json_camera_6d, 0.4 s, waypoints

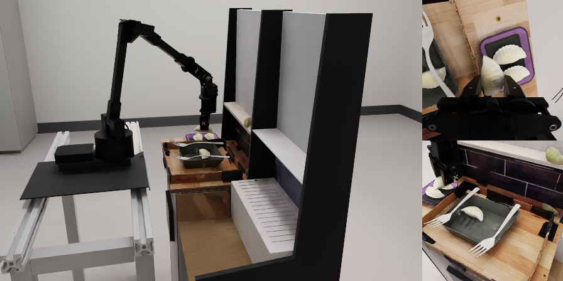R -20 -51 1288, -2 86 51, 9 -51 86, 30. Camera 451, 0 -94 -33
{"arm": {"position": [-0.020, -0.051, 1.288], "rotation": [-0.996, -0.061, 0.072, 0.093, -0.509, 0.856], "gripper": 0.030}}

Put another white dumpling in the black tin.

{"arm": {"position": [-0.031, -0.043, 1.261], "rotation": [-0.864, -0.218, 0.454, 0.503, -0.425, 0.753], "gripper": 0.008}}
